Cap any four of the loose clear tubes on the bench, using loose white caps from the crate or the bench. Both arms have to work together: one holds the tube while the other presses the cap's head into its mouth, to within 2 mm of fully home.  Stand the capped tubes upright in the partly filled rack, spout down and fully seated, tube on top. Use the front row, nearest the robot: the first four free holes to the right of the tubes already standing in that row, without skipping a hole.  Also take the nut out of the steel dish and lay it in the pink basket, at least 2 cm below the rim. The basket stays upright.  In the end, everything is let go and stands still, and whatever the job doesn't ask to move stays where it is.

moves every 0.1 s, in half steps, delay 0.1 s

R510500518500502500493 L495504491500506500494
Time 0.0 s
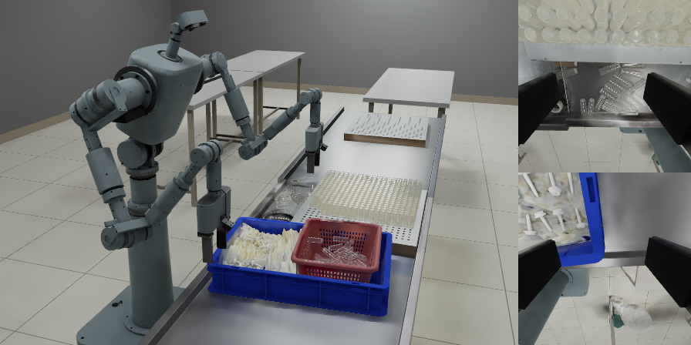C520 R469690594499600498468498405087e414676605 L556692785500600501469501405088e498672812

R521502531500502500493 L488508485503512501494
R544500563500502500477 L475516471503526503480
R561500589499506498478 L466522457504538505481
R572500606501506497470 L461526450505542507474
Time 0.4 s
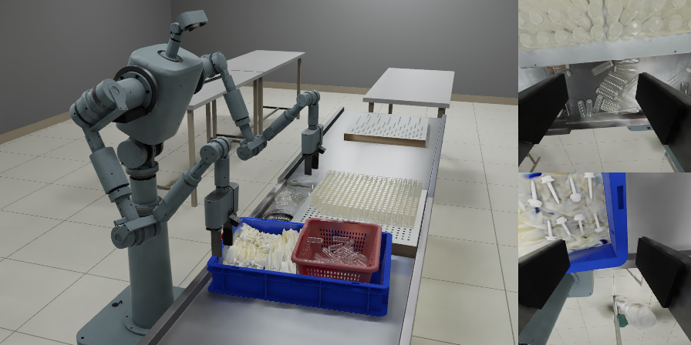C520 R477690606499600498464498407062e421676613 L552695778499600503451502413066e497673811

R571500611502506499475 L460528448504544505479
R573504610502504499473 L460532448504544505477
R573508610501504497480 L458536447505544507482
R566524604501504497488 L461550450505542507489
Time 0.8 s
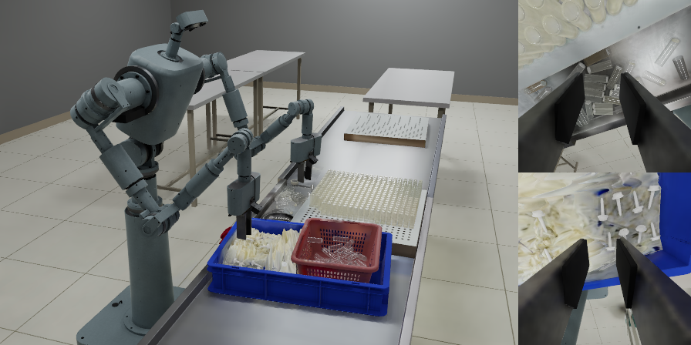C520 R493691630500600500459500409022e431674629 L544701766497600506424502435032e495674811

R562540597500502500493 L464562453505540507494
R541548568 L475562471504526505500
R525552542500500500500 L485558486503514501500e478512504
R510542518 L493540498e482510502
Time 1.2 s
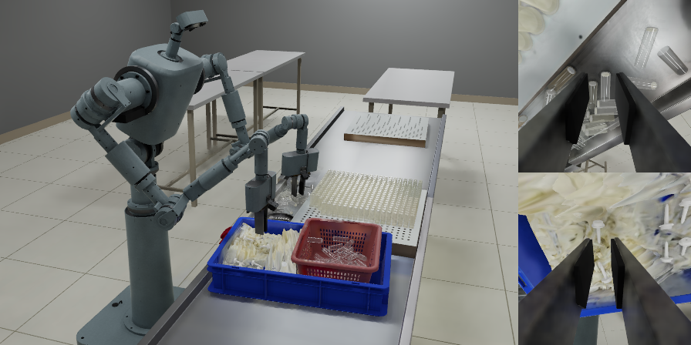C520 R503698644501600500458500409016e434672640 L539712759496600508412500452027e494675811

R498528501 L497524503
R499514496 L499512503
R499506498 L499504503
hold
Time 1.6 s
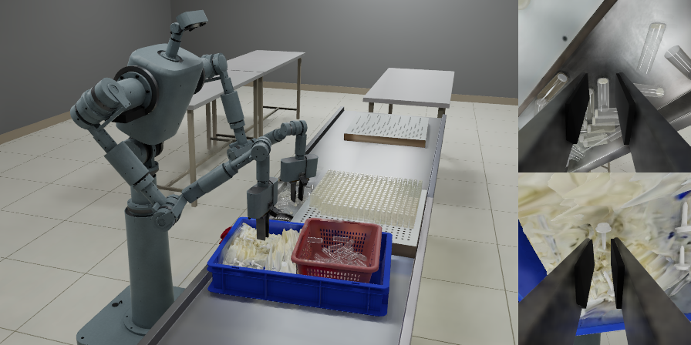C520 R503703646500600500457500410016e432673641 L538716758496600508411500454026e491677812

R499502498
R499502496
R499504496
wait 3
R499506498 L501504502501498502500
R499510498 L499510503
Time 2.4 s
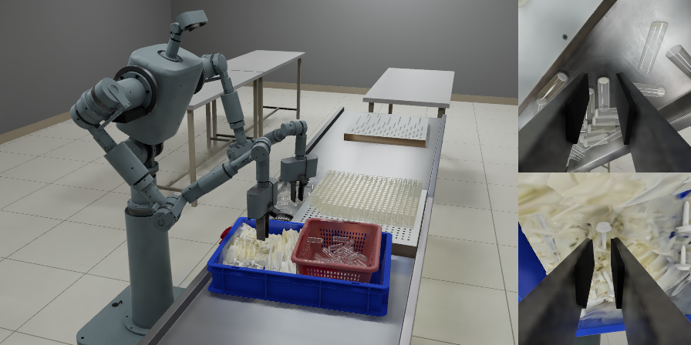C520 R503703646501600500457500410016e431674641 L538717759495599509412500453026e491677812

R499518498 L497518503500496500500
R501526497 L495526504
R499528498 L495528504501498502500
R497526499 L499526503
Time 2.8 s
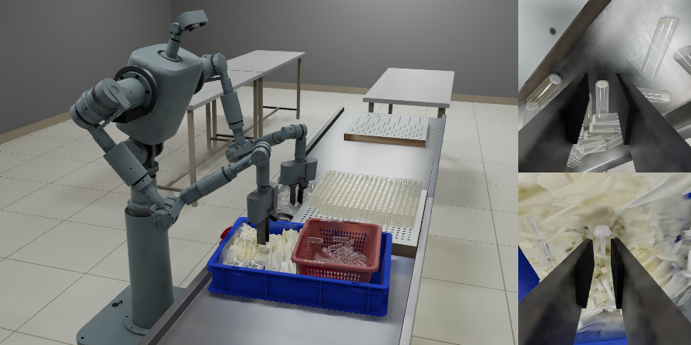C520 R503708645501600500457500410016e429675641 L537721759495599509412500452026e489678813

R497520499 L500518500
R500514500 L498512501
R500506500500500500484 L500506500500500500474
R498502501500500500484 L500502500500500500474
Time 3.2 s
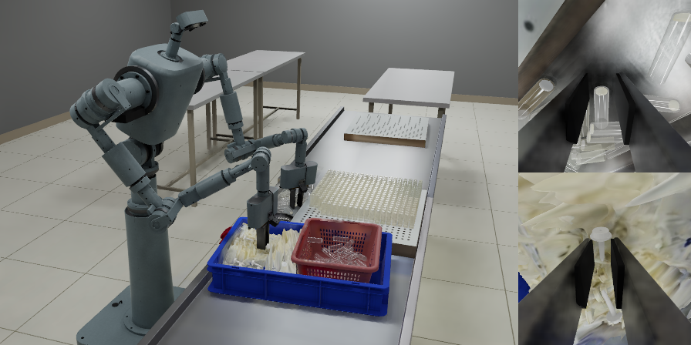C520 R503711645501600500457500410003e428675641 L538724759495599509413500451014e489678814

L498500501500500500487
L498500501500500500487
L500500500500500500487
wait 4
R500488500 L500490500
R502478499 L500480500
R508454512505498496498 L501456491494498500490
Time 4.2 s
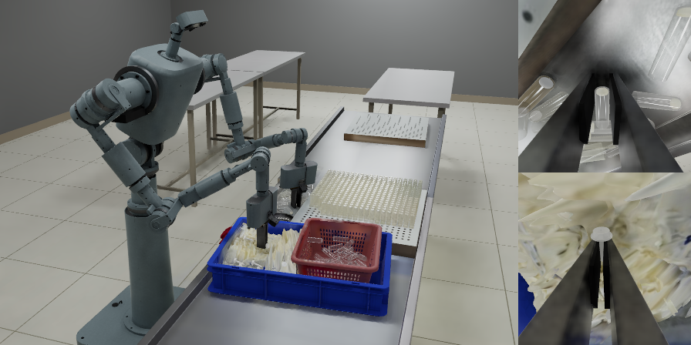C520 R503709645500600500457500410003e429675642 L537723760494599510413499451014e489678813

R513432525508496493498 L503434480489496500490
R524422551516494486498 L508416457479492501490
R532418573523492481498 L510404439470490500490
R535432594529488475498 L513400430465490502490
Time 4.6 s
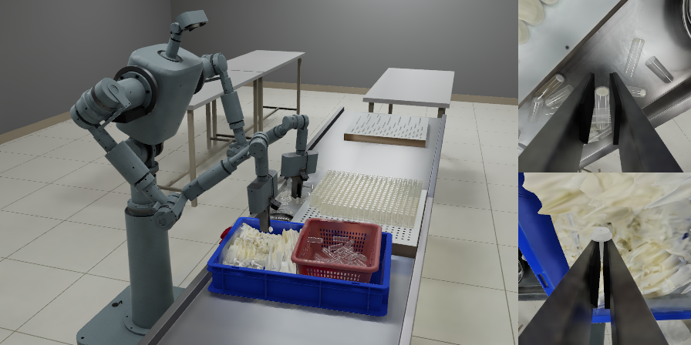C520 R507694655509599511461514409003e432673645 L538706752493600495415492448014e491676806

R538448607532488472498e490500533 L512402426463490503490
R533466618532488472498e473510531 L515410416465488502490
R536472619531488468498 L514418408465490504490
R533476622533488467498 L513426398463490504490
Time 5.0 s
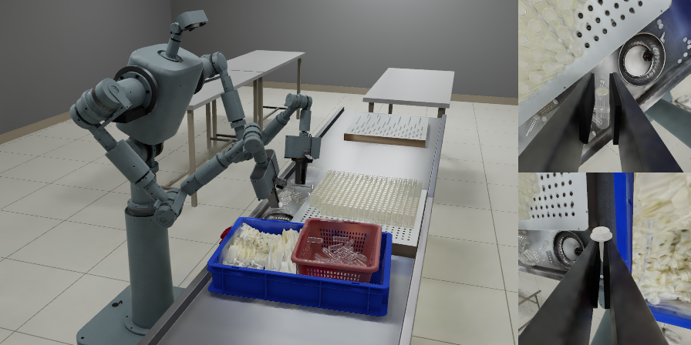C520 R516685679529589536477543413003e429673652 L540687734492594468420475446014e493673795

R533476622533488467498e450520522 L516434395464490506490
R532476614530488470498e456522503 L515438393467490508490e516482473
R532478603527490469498 L515438393466490506490e519484487
R533478569520494478498 L515442404468492505490
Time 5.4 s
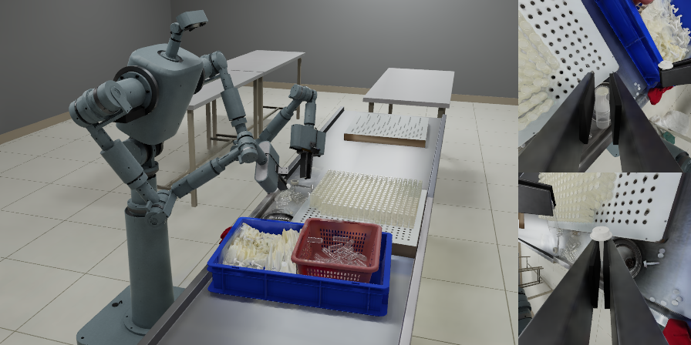C520 R525678703546568557498565424003e421676657 L544674711491582444425457449014e495669786

R528480537513496489498e507504472 L513444404468492507490
R525482510506498494498e522504448 L509458429477496506490e516492503
R514494491 L504474456487498505490e527494529
R508496493 L506492487
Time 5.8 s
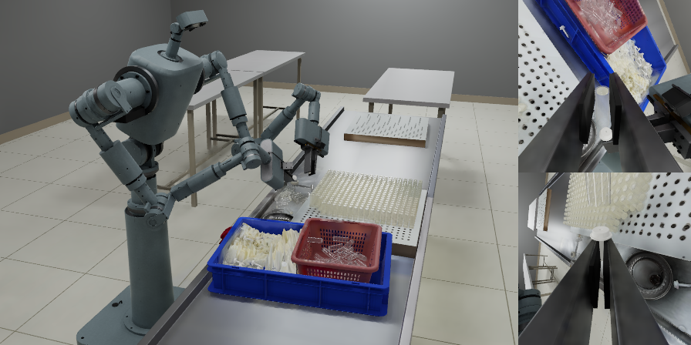C520 R529675708548562562503570428003e420677654 L546665696490571430429446455014e496667783

R504498499e506500487 L501496496
Re504500488
hold
hold
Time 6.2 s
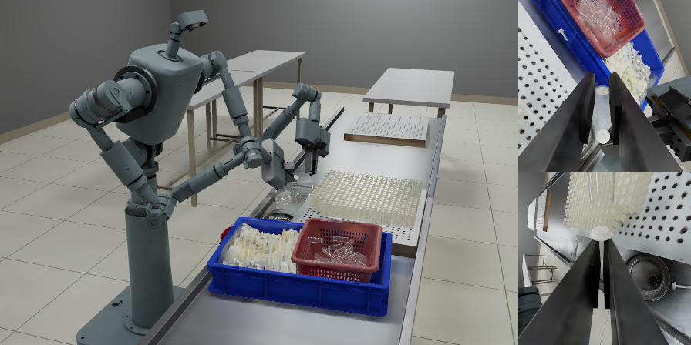C520 R529675708548562562503570428003e422677652 L546664695490570430429445455014e498667785

hold
R503498497
R507496495
R512492492e518498468
R515490488e524496460
R516490486
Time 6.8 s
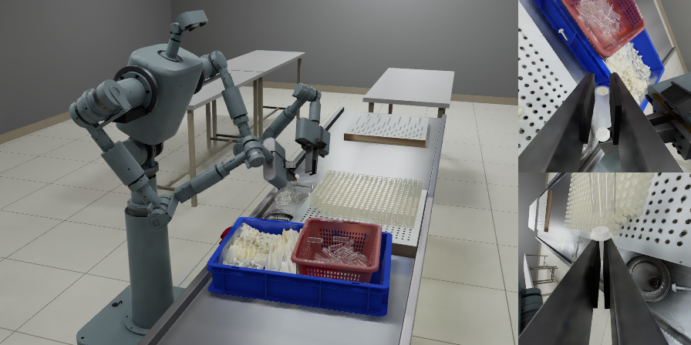C520 R532674706548562562503570428003e424676649 L546664695490570430430445455014e498667785

R515490488
R514490491
R513490493
R511492494e515496478
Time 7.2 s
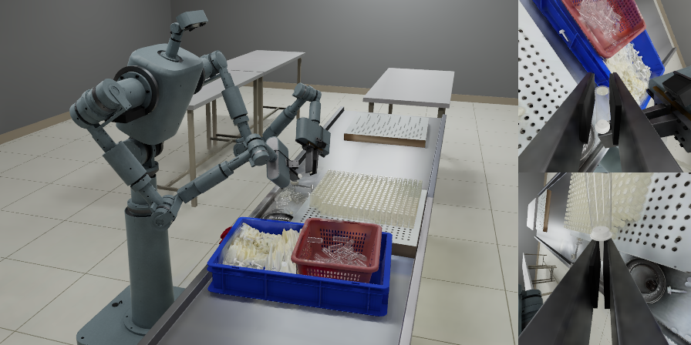C520 R534672705547562562503569428003e427675646 L546663695491570430429446455014e498667785

R507494495e511496477
R502498495
hold
hold
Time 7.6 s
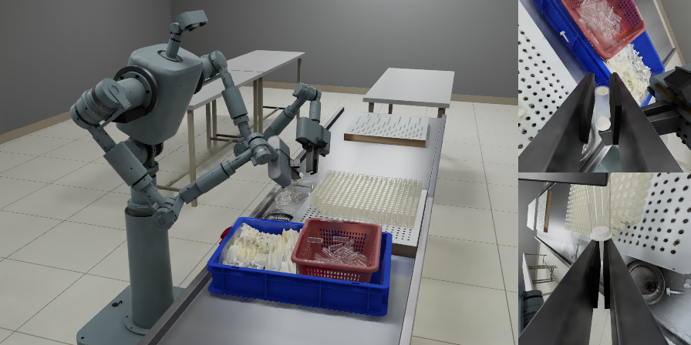C520 R534672704547562562503569428003e429675643 L546663695491570430429446455014e499667785

hold
R500500500500500500514
R500502500500500500505
R492496496500500500505 Le518500534
R483494493500500500507 Le523500541
R469486477498500501505 L504508511508494497490
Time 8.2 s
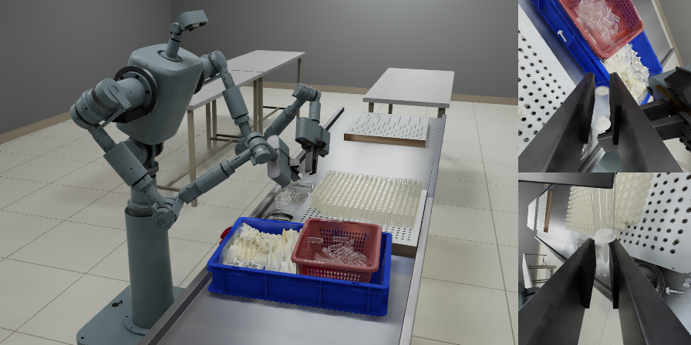C520 R533670704547562562503569428016e428675642 L546664695490570430430445455014e500667787

R454482461494500502500 L502508512513486495490
R448498438488500508500 L500512519524474489490
R449514421481498513500 L499518528533464486490e522494520
R451526409476498515500 L498518530536458481490e524492519
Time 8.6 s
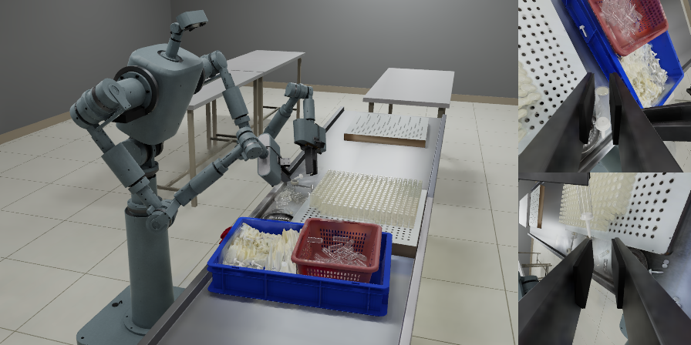C520 R522670691543570557500563422017e428676636 L546667700507582443438459433014e500667788

R453534402473500518500 L503524537536456477490
R451536398471500519500 L499522532530456472490
R451536398471498519500e508492468 L498522530527454469490
R452536400471498519500e505494473 L498524530524456466490
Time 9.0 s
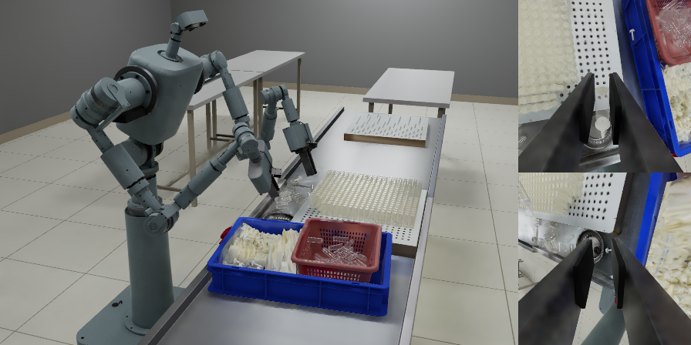C520 R511678669531586540493544410017e430674624 L548670709541588474464489407014e501666786

R451534403473498520500 L498526530523456462490
R451536398471498521500 L499528532519458459490
R451536398471498519500 L498528530516460456490
R450536401473498518500e485500465 L501528532513462453490e455528499
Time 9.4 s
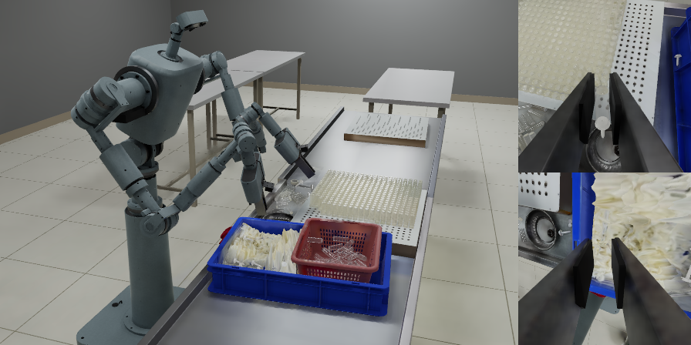C520 R501685649517596521489523403017e429673616 L549674717569572506499509400014e495669783

R448538400475498519500e479504469 L501528532512466449490e436538499
R445538405482498515500 L497534533509470448490
R443540404483500512500 L498532530508474446490
R445542411487500511500 L500534530506478445490e444530516
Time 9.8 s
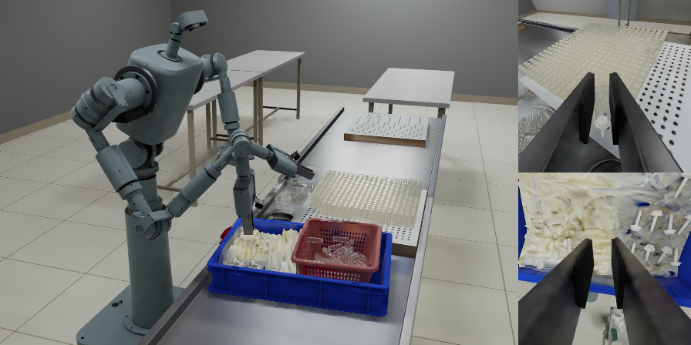C520 R489693628506600506489507401017e424673607 L549677725586540532530510405014e484675782

R450542418488498508500 L501536527505482447490e454524514
R463542443492500507500e453514487 L500546519504490463490
R478544468495500504500e462516505 L503550509503498478490
R490534491 L505540502502502489490e465514510
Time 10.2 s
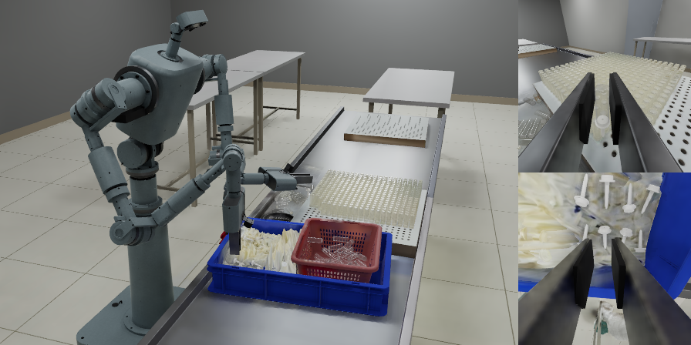C520 R482702616501600500490500400017e415675601 L548684730590513543543501410014e475678783

R496524499 L506534498e456516507
R498512501 L502528499
L504516499
L505510496
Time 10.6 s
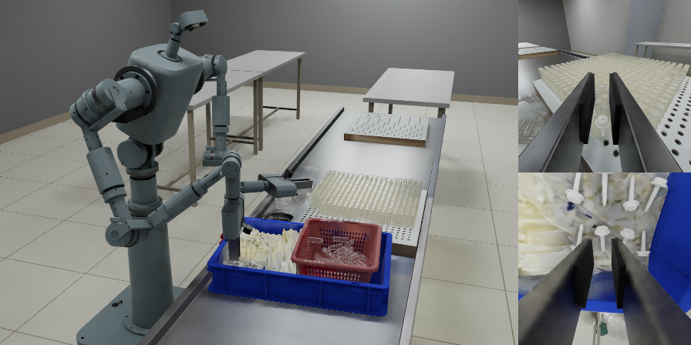C520 R482704615501600500490500401017e412676601 L549687730590511543543501410014e470680783

L505512496
L505510496
L505510496
L503506497
L501504497
